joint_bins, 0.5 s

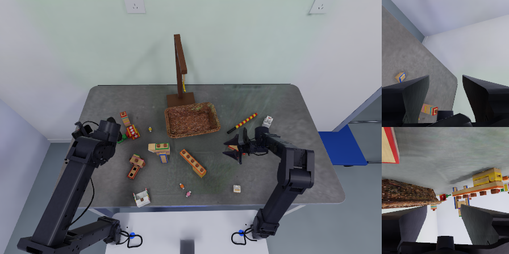R joints -8 109 63 -35 -60 -76, 358 -195 83, 18 88 -43, -97 24 9, 49. L joints -16 69 83 -74 -54 49, 275 371 324, 48 71 -52, 51 26 82, 46. Camera -92 -8 955, 56 -2 -83, -3 -100 1

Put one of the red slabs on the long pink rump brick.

98 128 122 129 131 114 144 128 128 128 128 128 128 135
